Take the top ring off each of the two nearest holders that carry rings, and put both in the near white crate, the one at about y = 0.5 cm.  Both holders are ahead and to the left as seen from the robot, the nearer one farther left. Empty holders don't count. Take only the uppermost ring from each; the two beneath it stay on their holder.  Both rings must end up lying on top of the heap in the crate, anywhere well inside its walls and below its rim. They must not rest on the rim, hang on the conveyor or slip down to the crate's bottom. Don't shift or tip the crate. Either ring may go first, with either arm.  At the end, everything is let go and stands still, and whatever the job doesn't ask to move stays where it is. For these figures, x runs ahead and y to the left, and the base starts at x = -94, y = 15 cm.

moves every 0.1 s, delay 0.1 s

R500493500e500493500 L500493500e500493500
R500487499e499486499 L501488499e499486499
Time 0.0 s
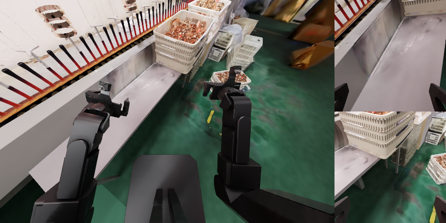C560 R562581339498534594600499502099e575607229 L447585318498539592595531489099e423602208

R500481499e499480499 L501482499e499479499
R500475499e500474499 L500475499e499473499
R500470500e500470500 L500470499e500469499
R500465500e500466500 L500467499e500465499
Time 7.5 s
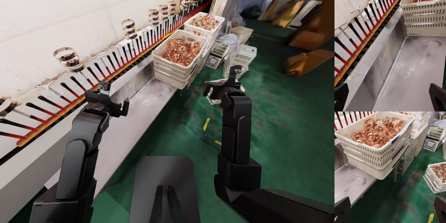C560 R562581338498535594600499502099e576608229 L447585318498539592595531489099e423602209

B519492500
B519492500
B519492500
B519492500
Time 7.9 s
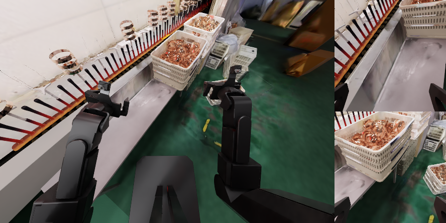C560 R562581338498535594600499502099e576608229 L447585318498539592595531489099e423602209

B519492500
B519493500
B519493500
B519493500
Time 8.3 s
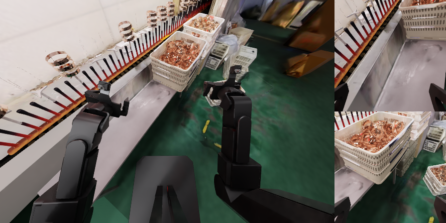C560 R562581338498535594600499502099e576608229 L447585318498539592595531489099e423602209

B518492500
B518492500
B518492500
B519492500
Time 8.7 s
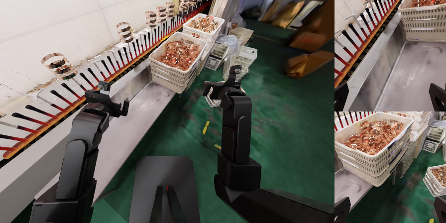C560 R562581338498535594600499502099e576608229 L447585318498539592595531489099e423602209

B519492500
B519492500
B519492500
B519492500
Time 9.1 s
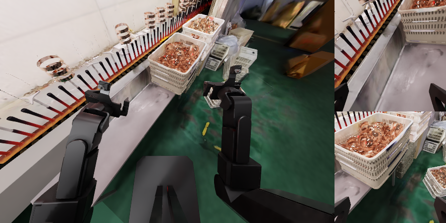C560 R562581338498535594600499502099e576608229 L447585318498539592595531489099e423602209

B519492500
B519492500
B519493500
B519493500
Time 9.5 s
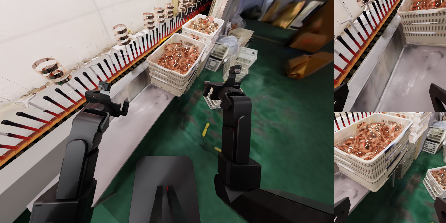C560 R562581338498535594600499502099e576608229 L447585318498539592595531489099e423602209

B519493500
B519492500
B519492500
B519492500
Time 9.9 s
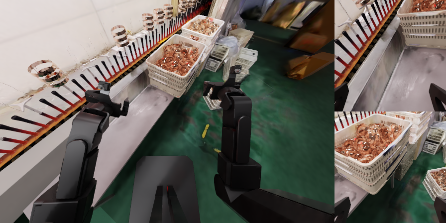C560 R562581338498535594600499502099e576608229 L447585318498539592595531489099e423602209

B519492500
B519492500
B519492500
B519492500
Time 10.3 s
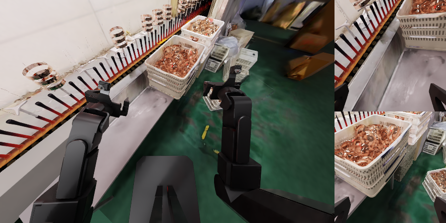C560 R562581338498535594600499502099e576608229 L447585318498539592595531489099e423602209

B519492500
B519492500
B519492500
B519492500
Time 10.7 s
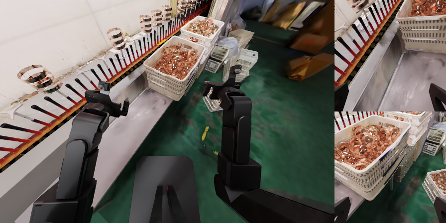C560 R562581338498535594600499502099e576608229 L447585318498539592595531489099e423602209

B519493500
B519493500
B519493500
B519492500
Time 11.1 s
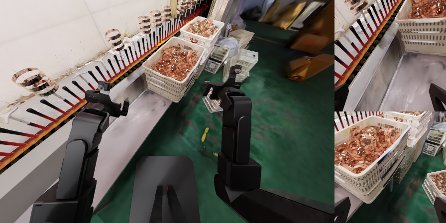C560 R562581338498535594600499502099e576608229 L447585318498539592595531489099e423602209

B519492500
B519492500
B518492500
B518492500
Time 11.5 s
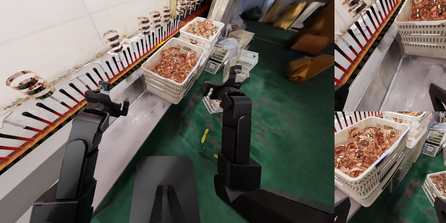C560 R562581338498535594600499502099e576608229 L447585318498539592595531489099e423602209

B518492500
B519492500
B519492500
B519492500
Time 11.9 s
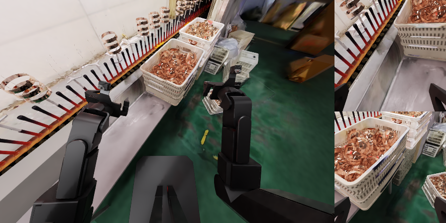C560 R562581338498535594600499502099e576608229 L447585318498539592595531489099e423602209

B519492500
B519492500
B519493500
B519493500
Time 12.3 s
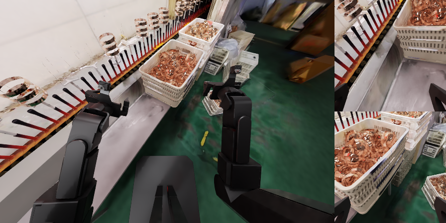C560 R562581338498535594600499502099e576608229 L447585318498539592595531489099e423602209

B519493500
B519492500
B519492500
B519492500
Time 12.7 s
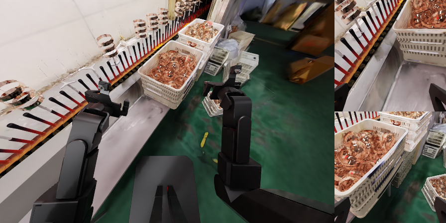C560 R562581338498535594600499502099e576608229 L447585318498539592595531489099e423602209

B519492500
B519492500
B519492500
B519492500
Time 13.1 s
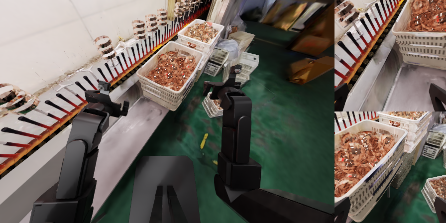C560 R562581338498535594600499502099e576608229 L447585318498539592595531489099e423602209

B519492500
B519492500
B519492500
B519493500
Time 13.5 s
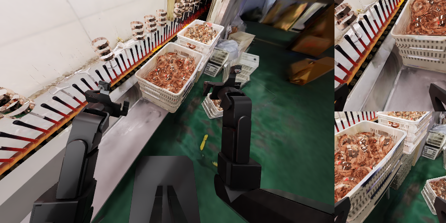C560 R562581338498535594600499502099e576608229 L447585318498539592595531489099e423602209

B519493500
B519493500
B519492500
B519492500
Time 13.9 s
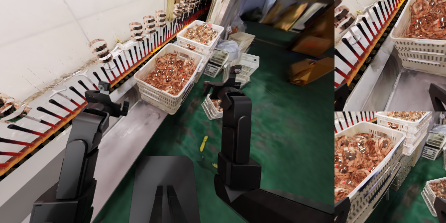C560 R562581338498535594600499502099e576608229 L447585318498539592595531489099e423602209

B519492500
B519492500
B519492500
B518492500
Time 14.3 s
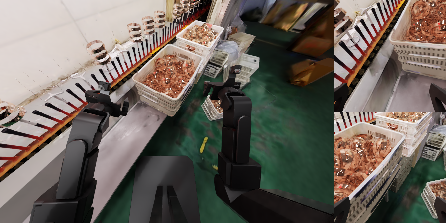C560 R562581338498535594600499502099e576608229 L447585318498539592595531489099e423602209

B518492500
B518492500
B519492500
B519492500
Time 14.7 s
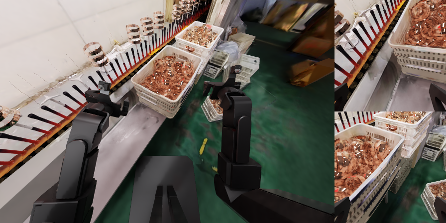C560 R562581338498535594600499502099e576608229 L447585318498539592595531489099e423602209

B519492500
B519493500
B519493500
B519493500
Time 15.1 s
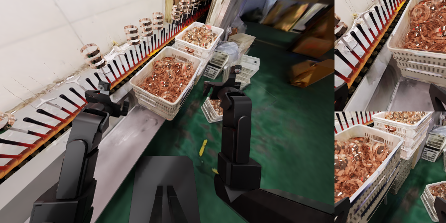C560 R562581338498535594600499502099e576608229 L447585318498539592595531489099e423602209

B519492500
B519492500
B519492500
B519492500
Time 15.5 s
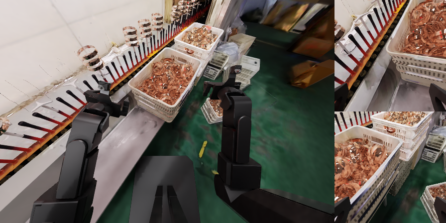C560 R562581338498535594600499502099e576608229 L447585318498539592595531489099e423602209

B519492500
B519492500
B519492500
B519492500
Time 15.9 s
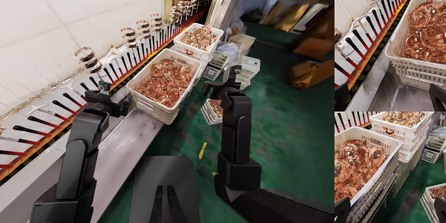C560 R562581338498535594600499502099e576608229 L447585318498539592595531489099e423602209

B519492500
B519492500
B519493500
B519493500
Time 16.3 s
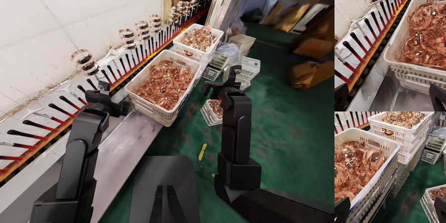C560 R562581338498535594600499502099e576608229 L447585318498539592595531489099e423602209

B519493500
B519492500
B519492500
B519492500
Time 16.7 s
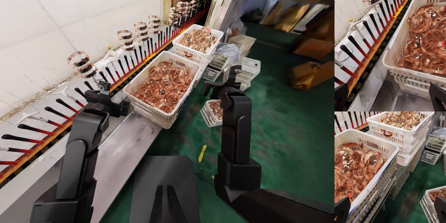C560 R562581338498535594600499502099e576608229 L447585318498539592595531489099e423602209

B519492500
B519492500
B519492500
B519492500
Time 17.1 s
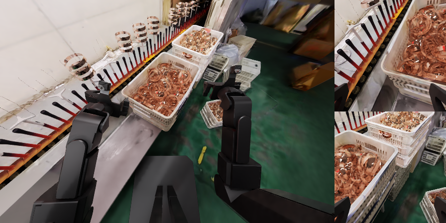C560 R562581338498535594600499502099e576608229 L447585318498539592595531489099e423602209

B519492500
B519492500
B518492500
B518492500
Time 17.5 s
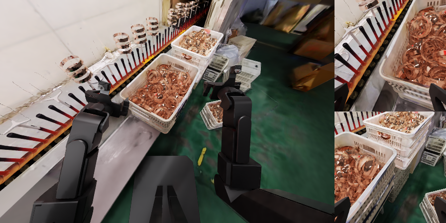C560 R562581338498535594600499502099e576608229 L447585318498539592595531489099e423602209

B518493500
B519493500
B519493500
B519492500
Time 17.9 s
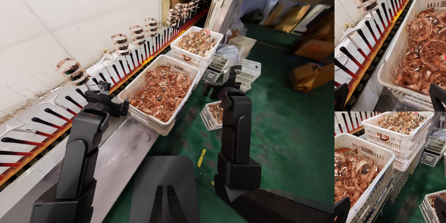C560 R562581338498535594600499502099e576608229 L447585318498539592595531489099e423602209

B519492500
B519492500
B519492500
B519492500
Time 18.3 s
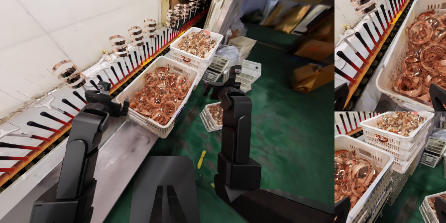C560 R562581338498535594600499502099e576608229 L447585318498539592595531489099e423602209

B519492500
B519492500
B519492500
B519492500
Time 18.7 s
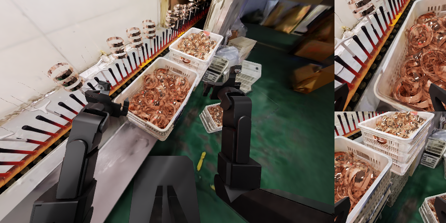C560 R562581338498535594600499502099e576608229 L447585318498539592595531489099e423602209

B519492500
B519493500
B519493500
B519493500
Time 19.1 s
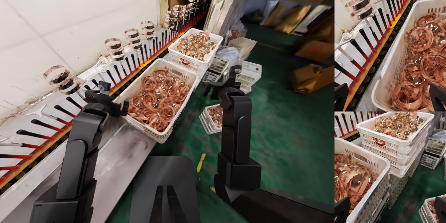C560 R562581338498535594600499502099e576608229 L447585318498539592595531489099e423602209

B519492500
B519492500
B519492500
B519492500
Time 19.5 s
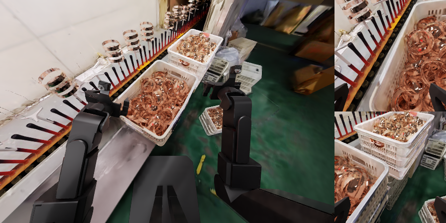C560 R562581338498535594600499502099e576608229 L447585318498539592595531489099e423602209

B519492500
B519492500
B519492500
B519492500
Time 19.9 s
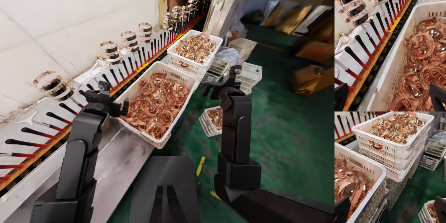C560 R562581338498535594600499502099e576608229 L447585318498539592595531489099e423602209

B519492500
B519492500
B519492500
B519493500
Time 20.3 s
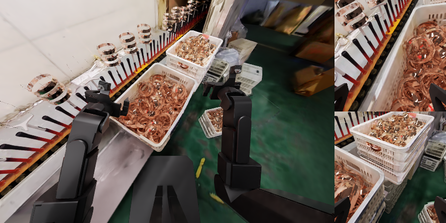C560 R562581338498535594600499502099e576608229 L447585318498539592595531489099e423602209

B518493500
B518493500
B518492500
B519492500
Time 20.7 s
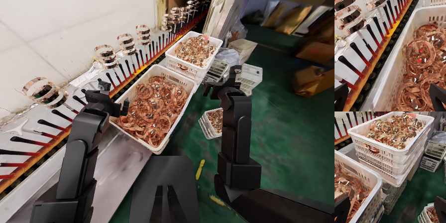C560 R562581338498535594600499502099e576608229 L447585318498539592595531489099e423602209

B519492500
B515494500
B510495500
B505497500
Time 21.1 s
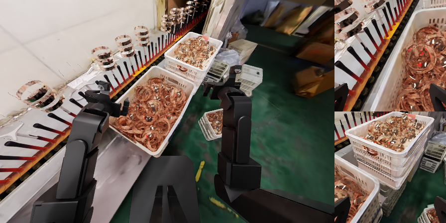C560 R562581338498535594600499502099e576608229 L447585318498539592595531489099e423602208

hold
hold
hold
L487487498498494496493
L474476496495487492493
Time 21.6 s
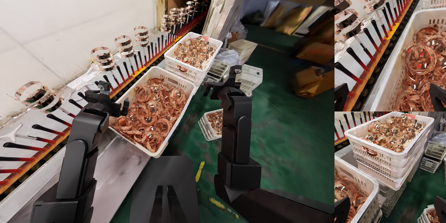C560 R562581338498535594600499502099e576608229 L445587317497544590595528490096e423602210

L468460498499485491488
L471455499501486490492
L470460497499485490488
L470461498499485491492
